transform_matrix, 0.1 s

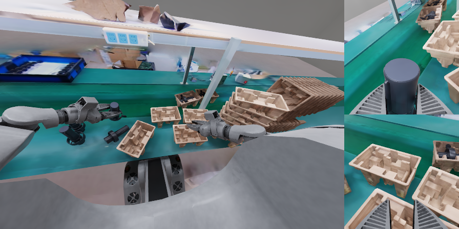R 211 -250 191, 68 29 -67, 39 -92 0, 39. L 367 209 205, 60 -57 -56, -78 -55 -28, 51. Base. Head -14 51. Camera -110 11 704, 61 -23 -76, -21 -97 12
right matrix: 0.620 0.388 0.682 0.211 0.262 -0.922 0.287 -0.250 0.740 0.001 -0.673 0.191; gripper: 0.039
left matrix: 0.146 -0.785 0.602 0.367 -0.610 -0.551 -0.570 0.209 0.779 -0.284 -0.559 0.205; gripper: 0.051
base: 0.000 0.000 0.000
head: -0.247 0.885

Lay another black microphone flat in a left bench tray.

right matrix: 0.621 0.388 0.682 0.211 0.262 -0.922 0.286 -0.250 0.739 0.001 -0.674 0.191
left matrix: -0.060 -0.836 0.546 0.367 -0.729 -0.337 -0.596 0.181 0.682 -0.434 -0.589 0.226; gripper: 0.010
